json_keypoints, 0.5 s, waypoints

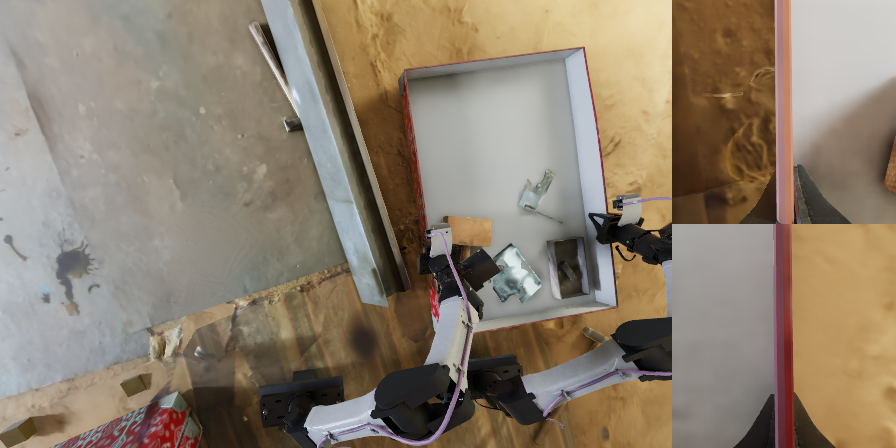R 381 -637 48, 45 5 -89, 6 -100 -2, 3. L 349 -140 45, 45 3 -89, 6 -100 0, 3. Camera 475 166 904, -6 -7 -100, -9 -99 8
{"right": {"points": [326.7, -642.8, 155.2, 379.9, -625.7, 48.4, 381.3, -648.2, 47.9]}, "left": {"points": [295.0, -143.7, 152.3, 350.0, -151.7, 45.3, 348.5, -129.1, 45.3]}}

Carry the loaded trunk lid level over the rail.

{"right": {"points": [321.6, -641.6, 138.5, 371.2, -624.7, 30.1, 372.1, -644.7, 29.3]}, "left": {"points": [293.7, -142.4, 148.7, 344.5, -146.7, 39.6, 343.5, -126.7, 40.1]}}
